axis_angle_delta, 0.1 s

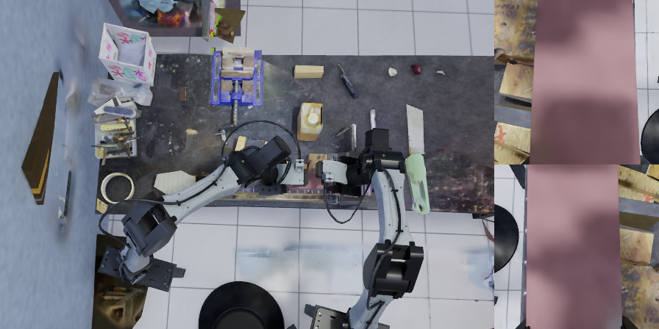R 366 -145 128, -12 54 -83, 97 25 2, 40. L 336 -30 124, 15 -50 -85, -97 -25 -2, 44. Camera 57 -2 1333, 24 7 -97, 27 -96 0

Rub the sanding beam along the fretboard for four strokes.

right position: 0.7 -3.1 -1.0; rotation: -0.83 -0.24 0.49 2.4; gripper: 0.0
left position: 0.7 -3.2 -0.7; rotation: -0.43 0.69 0.58 1.0; gripper: 0.0
